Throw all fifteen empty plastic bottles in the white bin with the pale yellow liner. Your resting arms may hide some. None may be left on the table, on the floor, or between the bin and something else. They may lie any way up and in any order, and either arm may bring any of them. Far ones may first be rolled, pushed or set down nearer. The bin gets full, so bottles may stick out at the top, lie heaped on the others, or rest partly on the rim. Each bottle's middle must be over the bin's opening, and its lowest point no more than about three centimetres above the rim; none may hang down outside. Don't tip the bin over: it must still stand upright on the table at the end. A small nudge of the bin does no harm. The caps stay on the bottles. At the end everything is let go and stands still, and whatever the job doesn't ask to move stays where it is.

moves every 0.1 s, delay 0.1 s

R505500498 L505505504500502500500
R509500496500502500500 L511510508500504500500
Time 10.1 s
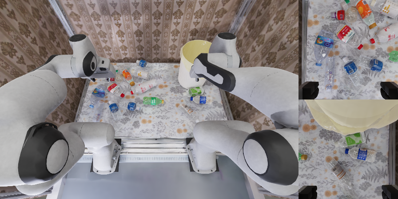C560 R579664375502600499600498501079e580578261 L425663374501600501600499502078e427578258

R519500492500505500500 L520522514500511500500
R529500487500507500500 L527533520500517500500
R539501482499511499500 L532545524499525500500
R544502476499513499500 L535553526499530500500
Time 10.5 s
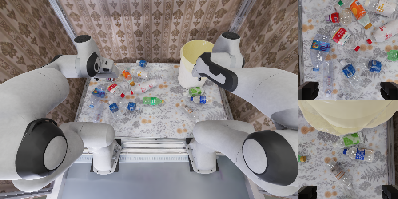C560 R583664375501600499600499497079e580579260 L430666377501600502600499491078e426576263

R546503474499515499500 L534556526498534500500
R546503472499517499500 L533556526498535501500
R543503473499516499500 L531553526498536501500
R539503475499515498500 L530550527499536501500
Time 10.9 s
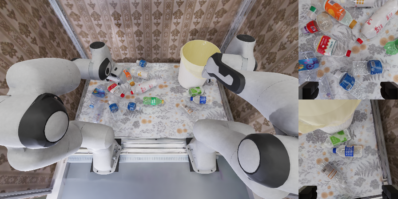C560 R596664370500600499598500483079e577580256 L440680383501600501591500459078e425572279

R532503478499512498500 L530549529499537501470
R527503481498509498500 L531550530499537501470
R520503484498507499500 L530549530499534501486
R516503486498505499500 L529549529499531501507
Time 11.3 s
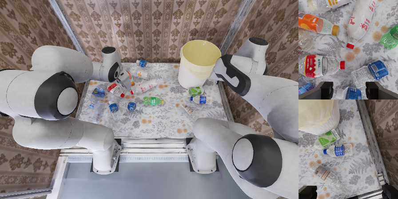C560 R606664366501600500596499472079e574582254 L449692389501600501571500430043e428571296

R512503488498504499500 L526545527499526501500
R509503489498503499500 L524541524500522501500
R506503490498502499500 L520534521500516501500
R504503491 L517529518500512500500
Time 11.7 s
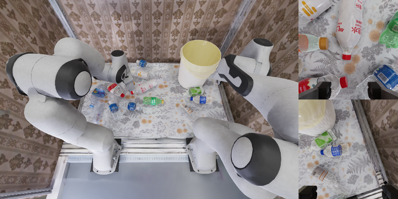C560 R609664365500600500595500469079e573582254 L456703395500600500551500414046e432574311

R503503492 L513522515500509500500
R503503492 L509517512501506500500
R503503492 L506512509501504500500
R503503493 L504509506501503500500
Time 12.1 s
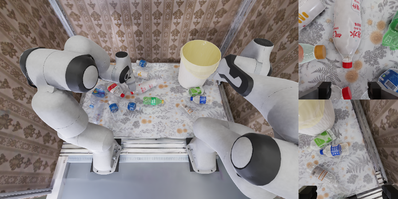C560 R609664364500600499595499469079e573582254 L459708398500600499545499411046e435576318

R501502495 L503507505
R500501497 L503506504
L503506504
L503506503
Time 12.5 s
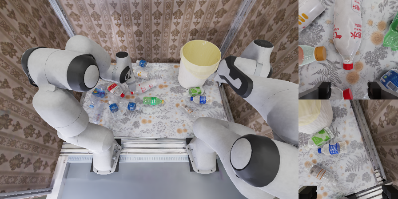C560 R610665363501600498595498468079e573582253 L459708399500600500544499410046e435577319

L502505503
L501503502
hold
hold
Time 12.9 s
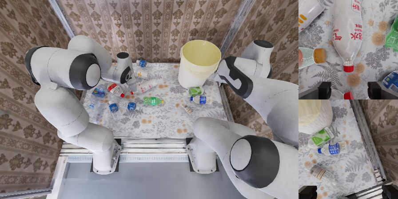C560 R610664363501600498595498468079e573583253 L460710399500600500543500410046e435577320

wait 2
L499499499
L499499499
L499499499
L499499499
L499499499
L499499499
L499499499
L499499499
L499499499
L499499499
L499499499
L499499499
L499499499
L499508499
L499518499
L499533499500498500500
L500547500
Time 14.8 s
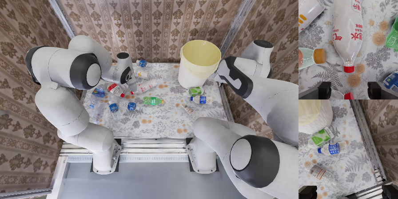C560 R610665363501600498595498468079e573583253 L460711399500600500542500409046e436578322

L500558501
L500563502499497501500
L500558504499497501500
L501551506500497501500
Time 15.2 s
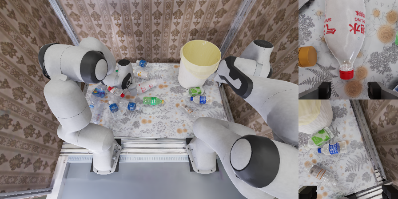C560 R610665363501600498595498468079e573583253 L460724398500600500543500410046e438583331

L502540509
L503531509
L503522509
L503516508
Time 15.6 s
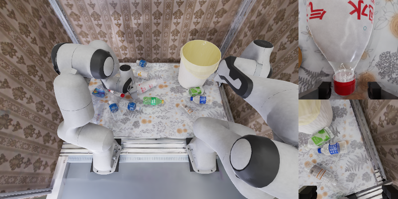C560 R610665363501600498595498468079e573583253 L459734398500600500543500410046e440589339

L502512507
L502509506
L502508506500498501495
L502508505500498501495
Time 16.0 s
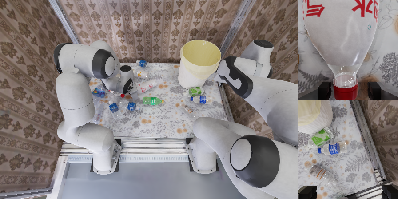C560 R610664363501600498595498468079e573583253 L459736398500600500543500410045e441590341

L502508505500498501491
L502508504500499501491
L502506503500499500491
L502504502500500500491
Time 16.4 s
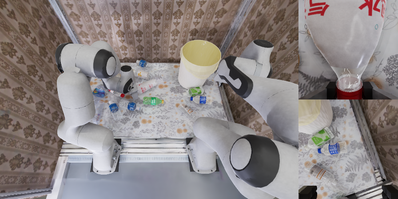C560 R610664363501600498595498468079e573582253 L459737399500600500545500411029e441591342

L502504502500500500495
L502504502500500500495
L502504502500500500495
L502504502500500500506
L502504502
L502504502
L502504502
L502504502
L502504502
L502504502
L503494502500500499500
L504484502501499499500
L511464504502499497500
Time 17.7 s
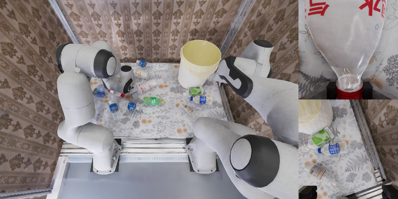C560 R610664363501600498595498468079e573582253 L460736399500600500545500411029e441590341

L517445504503498495500
L528424503504497492500
L534410502504496490500
L540406500505496488500
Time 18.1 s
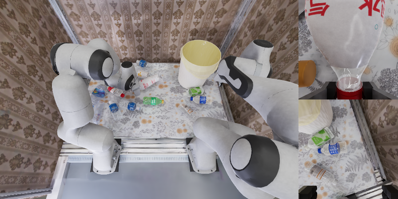C560 R610664363501600498595498468079e573582253 L466725404504600505547502412029e440586335

L542407499506497488500
L546413498507498487500
L548419499507498487500
L552424501507498486500
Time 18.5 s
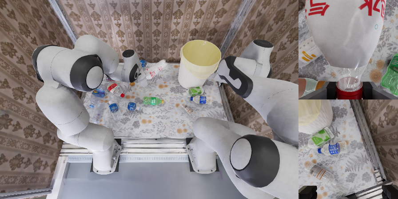C560 R610664363501600498595498468079e573582253 L482700408517597515552504415029e438578320

L556428503508498485500
L561432505508497485500
L565435506508497484500
L569440508509496484500
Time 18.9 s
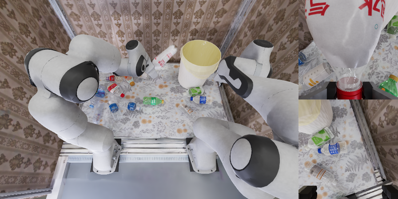C560 R610664363501600498595498468079e573582253 L499680411530592525556504417029e438575312

L571444509509495484500
L575450511509495484500
L579456514509495484500
L584465517509496484500
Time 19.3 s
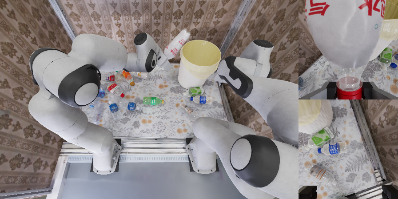C560 R610664363501600498595498468079e573582253 L521662415542583537561504421029e441575311

L587472520508496485500
L590481522508496486500
L592486525508496487500
L586495525507497489500
